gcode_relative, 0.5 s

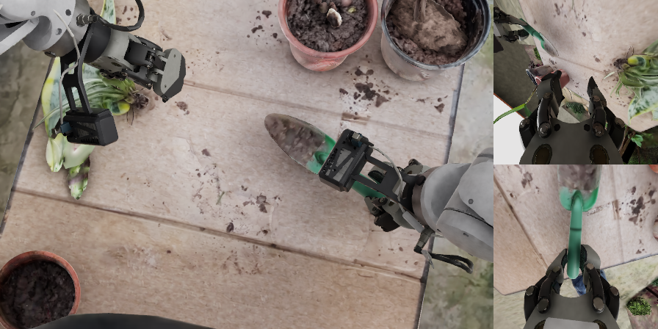R 399 -134 50, 11 36 -93, 96 -29 0, 23. L 459 173 117, -1 -64 -77, 0 77 -64, 45. Camera 202 -6 1024, 19 5 -98, 25 -97 0

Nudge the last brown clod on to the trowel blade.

T1 G91 G1 X-2.6 Y0.4 Z-19.6 A1.4 B1.2 C0.2 S0.0
T2 G91 G1 X0.0 Y0.0 Z0.0 A0.0 B0.0 C0.0 S45.0
